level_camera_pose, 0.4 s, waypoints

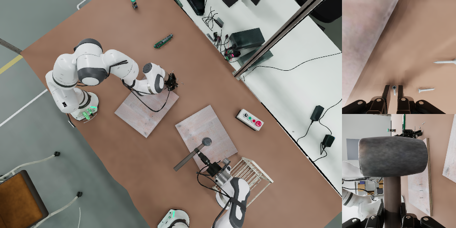R 151 1104 -95, -64 26 72, 19 97 -18, 27. L 39 1340 363, 50 87 -6, 13 0 99, 15. Camera 1357, 0 99 11, 100 0 0
R538776226436526572519597482027 L510835341550587494513500599015

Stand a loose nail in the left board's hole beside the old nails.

R538776226436526572519597482000 L510836341550586494513500599015
